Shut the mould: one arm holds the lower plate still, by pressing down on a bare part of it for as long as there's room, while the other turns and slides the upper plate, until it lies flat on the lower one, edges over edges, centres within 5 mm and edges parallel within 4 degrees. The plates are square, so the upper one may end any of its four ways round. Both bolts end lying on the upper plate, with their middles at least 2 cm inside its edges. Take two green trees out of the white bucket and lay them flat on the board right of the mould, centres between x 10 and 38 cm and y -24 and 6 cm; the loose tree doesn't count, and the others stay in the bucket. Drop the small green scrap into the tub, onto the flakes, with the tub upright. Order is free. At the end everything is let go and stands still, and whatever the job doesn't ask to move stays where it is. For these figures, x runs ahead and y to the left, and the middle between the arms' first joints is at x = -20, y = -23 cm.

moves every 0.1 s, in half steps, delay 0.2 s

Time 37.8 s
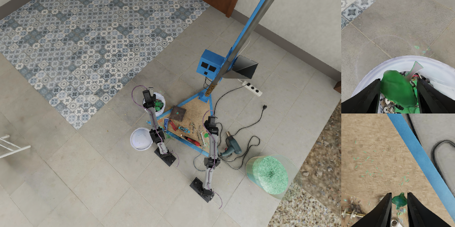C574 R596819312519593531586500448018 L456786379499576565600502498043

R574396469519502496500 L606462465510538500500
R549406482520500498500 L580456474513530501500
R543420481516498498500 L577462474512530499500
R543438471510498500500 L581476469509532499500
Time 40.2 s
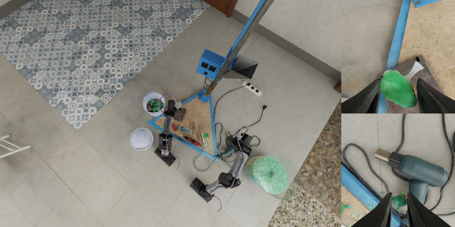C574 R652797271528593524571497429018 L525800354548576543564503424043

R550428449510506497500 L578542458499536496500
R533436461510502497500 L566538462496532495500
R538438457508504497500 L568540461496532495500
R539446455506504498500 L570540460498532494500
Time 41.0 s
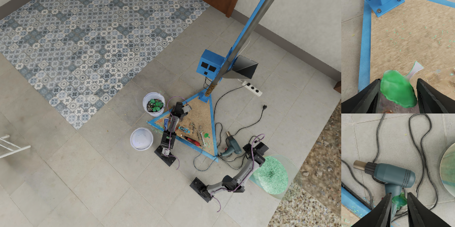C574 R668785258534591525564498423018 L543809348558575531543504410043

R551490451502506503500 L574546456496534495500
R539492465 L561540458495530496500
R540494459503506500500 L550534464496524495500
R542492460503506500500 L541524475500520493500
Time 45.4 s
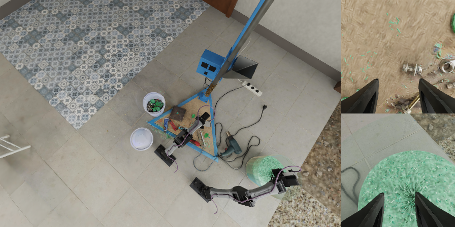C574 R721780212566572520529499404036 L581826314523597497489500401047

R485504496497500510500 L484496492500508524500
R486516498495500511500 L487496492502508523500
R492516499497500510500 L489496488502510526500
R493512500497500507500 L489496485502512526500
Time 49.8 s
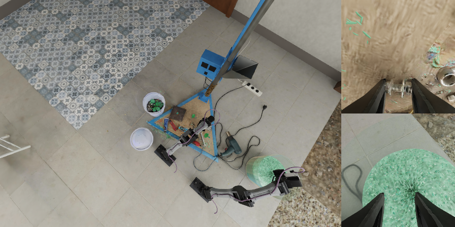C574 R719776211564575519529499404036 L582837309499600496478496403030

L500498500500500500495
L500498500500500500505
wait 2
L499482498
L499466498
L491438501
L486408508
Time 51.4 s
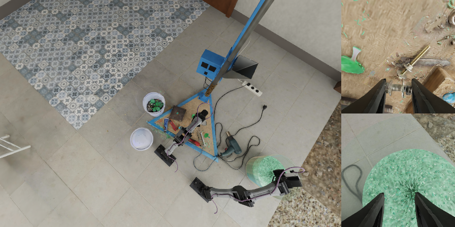C574 R719776211564575519529499404036 L564825318497600494496493400030

L436466541510464493500
L434466542511462492500
L440468541510466493500
L436472541511464495500
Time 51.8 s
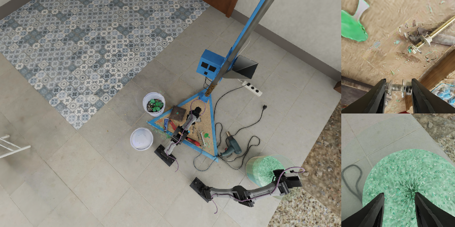C574 R719776211564575519529499404036 L550825324498600492517492402030

L434472542511464495500
L437472538509464496500
L433470541509464496500
L432470542509464496500
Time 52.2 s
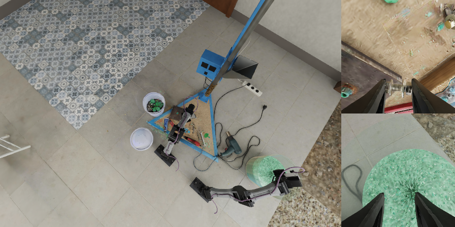C574 R719776211564575519529499404036 L539825329499600492532493406030

L435472540509466496500
L436480541510466497500
L436488541510468497500
L451504538510476497500
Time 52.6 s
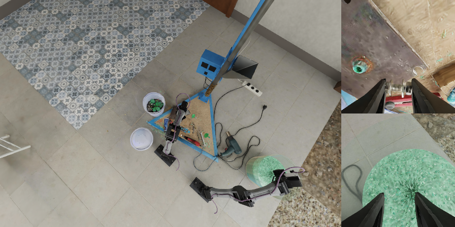C574 R719776211564575519529499404036 L525825336501600492551493414030

L463522531509484499500
L481534521506492498500
L489544513
L494540509
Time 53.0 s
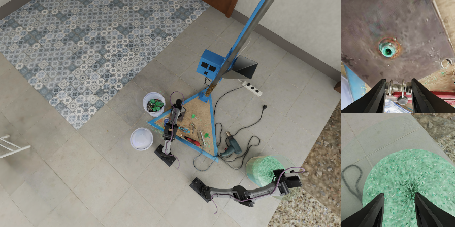C574 R719776211564575519529499404036 L517826341502600495559495420030

L499530508
L501516509
L503508508
L502504506
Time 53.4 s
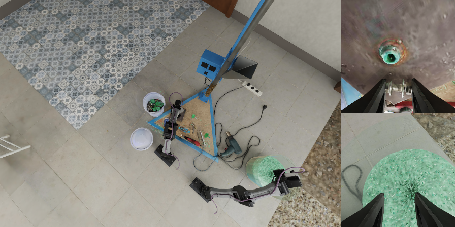C574 R719776211564575519529499404036 L516832341502600495560495420030

L502504503
L501504502502500499514
L501504502502500499513
L500502500500500500508
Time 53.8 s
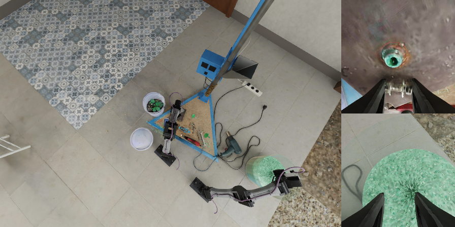C574 R719776211564575519529499404036 L516833342502600496560496420031

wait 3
L500474500
L500448500
L494412505507488500531
L490380510516476498531
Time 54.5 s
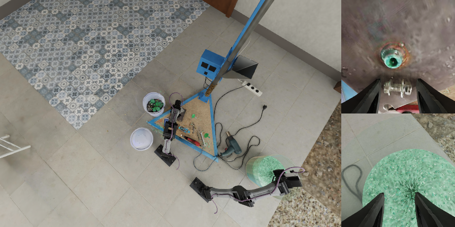C574 R719776211564575519529499404036 L516832341502600495560495420042

L482366513524464495517
L478358518529454496500
L475366520532450497500
L475378516529448496500
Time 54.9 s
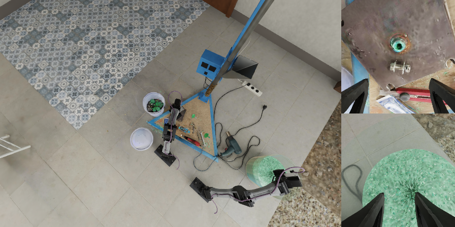C574 R719776211564575519529499404036 L515821343504600500567498426072

L470386517529446496500
L465386520532446497500
L458388528535444497500
L452392530535444497500
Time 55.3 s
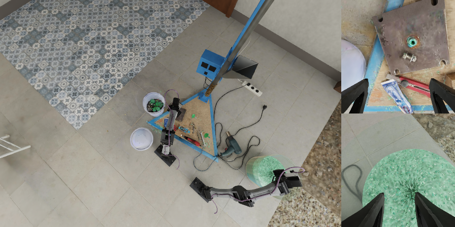C574 R719776211564575519529499404036 L511807345505599513583503444073

L444398535535444497500
L437406538535444497500
L427416543536446499500
L421420547539446499500
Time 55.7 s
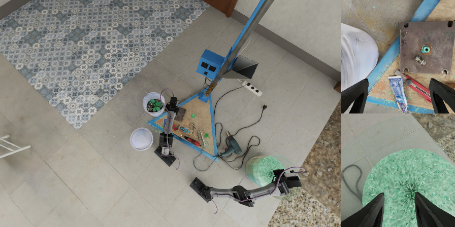C574 R719776211564575519529499404036 L504796349502597525594507467073

L417426555542448500500
L414428562543450498500
L434432555539460499500
L433436558537462500500
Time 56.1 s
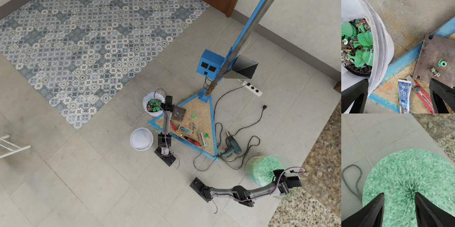C574 R719776211564575519529499404036 L492792353495594533599508492073

L430444560537462500500
L434452555533466501500
L423464558533462501500
L421470562531460502500
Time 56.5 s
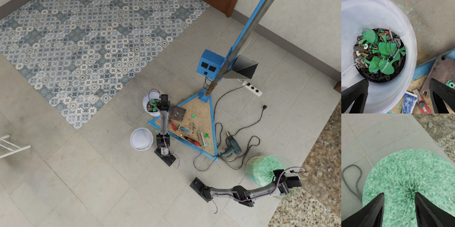C574 R719776211564575519529499404036 L480787360488589544599506513073

L431470558530464503500
L426464561531462502500
L421460562534462503500
L426458558532464504500
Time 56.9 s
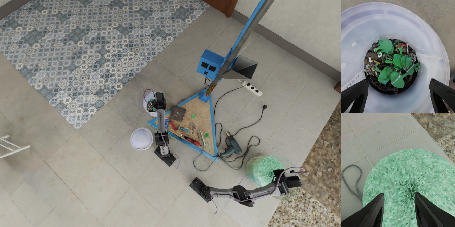C574 R719776211564575519529499404036 L469788365481586548595504529073

L421472557532462504500
L421484557531462502500
L428488554530466503500
L446510544525474504500
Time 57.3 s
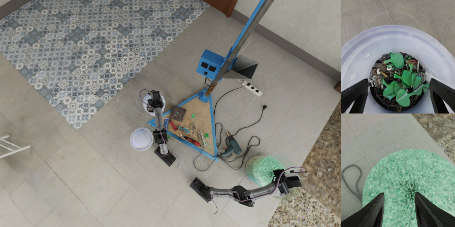C574 R719776211564575519529499404036 L460787371475582552590501543073

L464528536524480505500
L477534529521486505500
L482552523516490505500
L482558523516492505500
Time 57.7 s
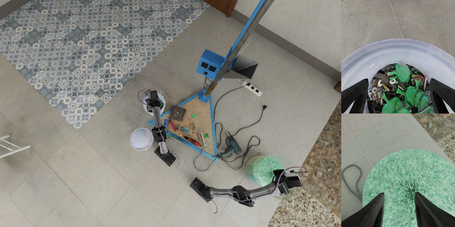C574 R719776211564575519529499404036 L453795375470579554585497553073

L484542522515492507500
L485544523515492507500
L483542525516492505500
L485528521515494507500
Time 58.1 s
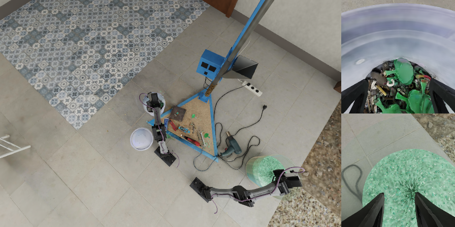C574 R719776211564575519529499404036 L453807375469579553585497553073

L486528518514494505500
L485522521515494507500
L487512519515494507500
L487516517512494506500
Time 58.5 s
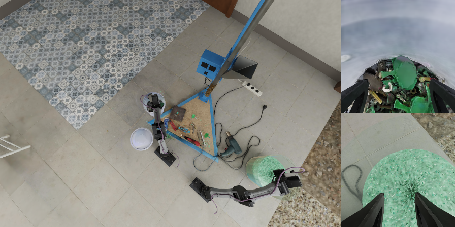C574 R719776211564575519529499404036 L452816375469578554584496553073

L486512515511494505500
L488510514511494505500
L487506512511494505500
L488506511509494506500
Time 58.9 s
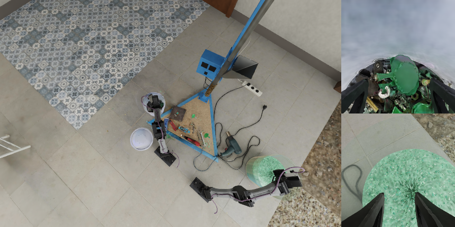C574 R719776211564575519529499404036 L452820376469577555584496553073

L488504511509494506500
L488500511509494506500
L487502509509494506500
L488504511509494506500
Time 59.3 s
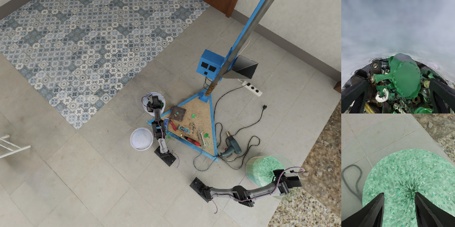C574 R719776211564575519529499404036 L452823376469577556584496553073

L487504509508494504500
L489498508508494504500
L489498505505494504500
L491498504505494504500
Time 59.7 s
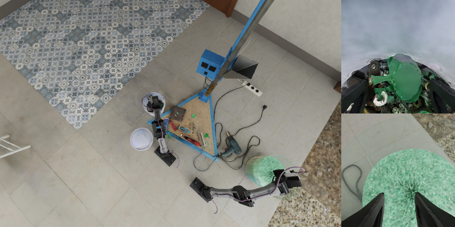C574 R719776211564575519529499404036 L452824377468576557584495553073

L491498504505494504500
L491498504505494504500
L491498504505494504500
L494498502
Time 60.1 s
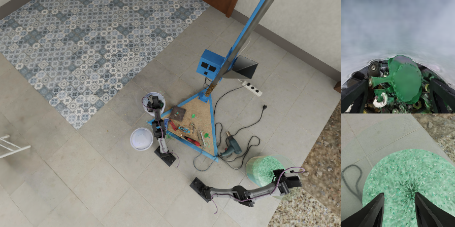C574 R719776211564575519529499404036 L452824377468575557584495554073

L496498501
hold
hold
hold
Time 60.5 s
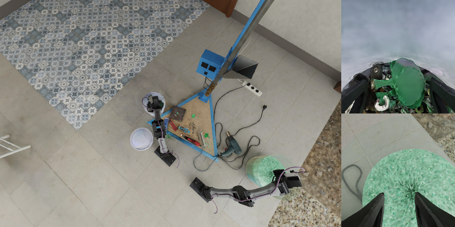C574 R719776211564575519529499404036 L451824377465574558583495556073

hold
L501500502500502500495
L501500502500502500495
L501500502500502500492
L501500502500502500492
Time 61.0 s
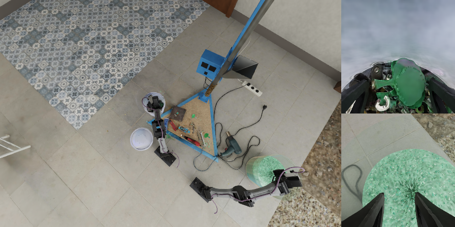C574 R719776211564575519529499404036 L451824377465574558583495556070

L501500502500502500492
L501500502500500500492
L500500500499500498492
L500500500499500498495
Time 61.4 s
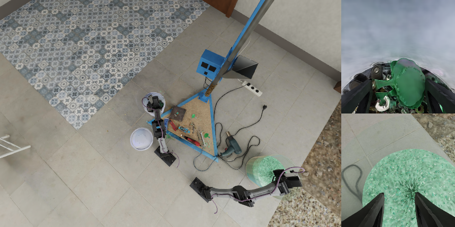C574 R719776211564575519529499404036 L451824377465574558583495556061

L502500499499500498495
L502488499500500500506
L503478498
L504458495
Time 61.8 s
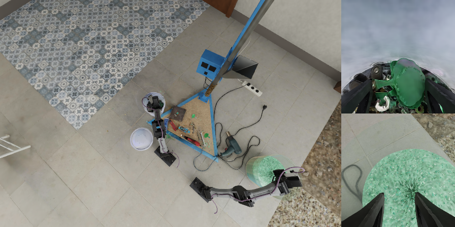C574 R719776211564575519529499404036 L451824377465574558583495556061

L505438494
L507412493
L505384494
L506350501507502503500
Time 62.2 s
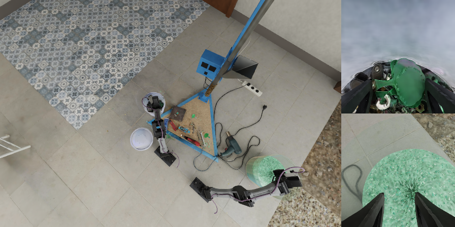C574 R719776211564575519529499404036 L451824376465575556583496556061

L504328505510502503500
L506322501510500503500
L506328495507500503500
L508348487
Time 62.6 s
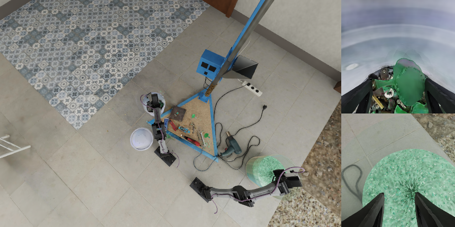C574 R719776211564575519529499404036 L451808377465575556583496556061

L506366481
L508402480
L506430478
L508452480
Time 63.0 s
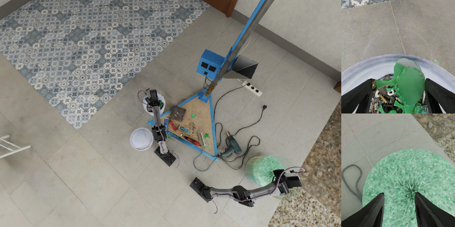C574 R719776211564575519529499404036 L450790379465574558583495556061

L505454484
L506448491507500503500
L505446494508500501500
L502448496510500503500
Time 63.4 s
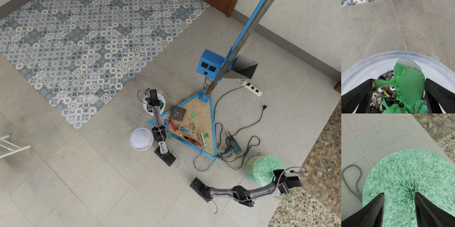C574 R719776211564575519529499404036 L451790376466576555583497556061

L500456500510500503500
L500474500
L501496502
L500510503
